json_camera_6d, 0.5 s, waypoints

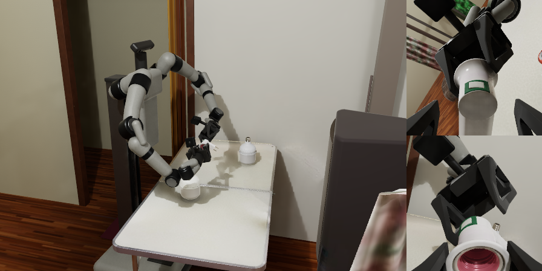R 0 50 1767, 26 -56 79, 89 -17 -42, 46. L 14 22 1814, -24 56 -79, -49 63 60, 60. Camera 914, 0 -94 -34
{"right": {"position": [0.000, 0.050, 1.767], "rotation": [-0.368, -0.812, -0.453, 0.892, -0.171, -0.419], "gripper": 0.046}, "left": {"position": [0.014, 0.022, 1.814], "rotation": [-0.838, -0.533, -0.118, -0.488, 0.635, 0.599], "gripper": 0.060}}

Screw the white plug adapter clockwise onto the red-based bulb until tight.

{"right": {"position": [0.000, 0.050, 1.767], "rotation": [-0.369, -0.812, -0.453, 0.892, -0.172, -0.419], "gripper": 0.000}, "left": {"position": [0.008, 0.035, 1.795], "rotation": [-0.826, -0.551, -0.121, -0.506, 0.628, 0.592], "gripper": 0.060}}
